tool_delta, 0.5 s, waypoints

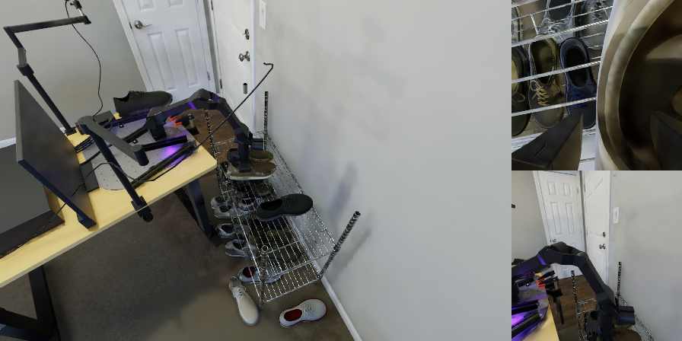R -67 1013 888, -2 100 -9, -12 8 99, 34. Camera 818, 0 76 65, 100 0 0

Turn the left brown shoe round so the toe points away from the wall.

R500500514500500500501
